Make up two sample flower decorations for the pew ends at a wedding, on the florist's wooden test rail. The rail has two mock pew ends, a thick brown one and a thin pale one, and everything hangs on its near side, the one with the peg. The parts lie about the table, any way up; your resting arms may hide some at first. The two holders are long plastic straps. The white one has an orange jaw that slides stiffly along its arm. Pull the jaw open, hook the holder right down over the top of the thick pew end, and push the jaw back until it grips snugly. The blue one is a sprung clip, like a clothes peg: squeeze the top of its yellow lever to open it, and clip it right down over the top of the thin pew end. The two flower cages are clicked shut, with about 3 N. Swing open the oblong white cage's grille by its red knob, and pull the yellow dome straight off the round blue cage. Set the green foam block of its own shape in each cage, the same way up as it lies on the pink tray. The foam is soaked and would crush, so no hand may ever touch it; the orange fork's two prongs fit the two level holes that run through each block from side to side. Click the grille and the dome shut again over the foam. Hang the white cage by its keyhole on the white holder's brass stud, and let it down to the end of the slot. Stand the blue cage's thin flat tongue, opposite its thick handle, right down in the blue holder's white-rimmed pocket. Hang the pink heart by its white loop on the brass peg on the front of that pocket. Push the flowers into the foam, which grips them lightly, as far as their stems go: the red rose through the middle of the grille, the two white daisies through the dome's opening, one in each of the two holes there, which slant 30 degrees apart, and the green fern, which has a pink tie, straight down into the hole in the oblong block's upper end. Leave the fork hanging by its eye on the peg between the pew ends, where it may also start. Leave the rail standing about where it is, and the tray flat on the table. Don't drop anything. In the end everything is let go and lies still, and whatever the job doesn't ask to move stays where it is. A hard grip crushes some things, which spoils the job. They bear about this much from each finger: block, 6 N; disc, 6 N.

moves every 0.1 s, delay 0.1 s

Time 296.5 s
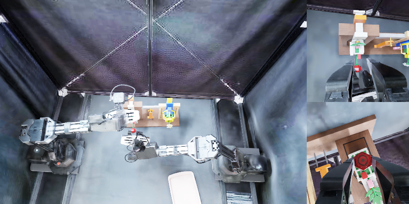C564 R469788349478567571405468501026 L466745357508580560599486506020

R499499506
R498498504
R499499504
R499498503
R500498504
R499498503
R500498503
R500499504
R500499502
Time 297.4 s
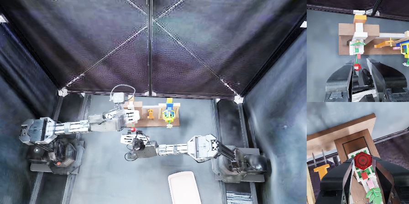C564 R469788351478567571405468501026 L466745357508580560599486506020

R500499502
R501500502
R500499502
R500499502
R501500503
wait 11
R500500500
hold
hold
hold
R500500501
R499500502
R499500502
hold
R500500503
hold
R500500502
hold
R500501502
R500500503
R500500500500500500524
R500500497500500500524
R500500495499500500519
R498501486
R495502479498497500500
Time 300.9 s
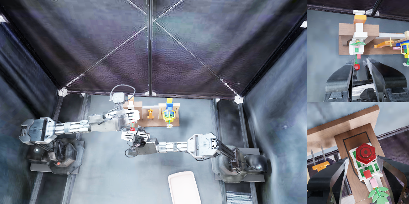C564 R470788355480566572405468503047 L467745357508580560599486506020

R495501479498497500500
R495501479498497500500
R496502481499497500500
R497501488
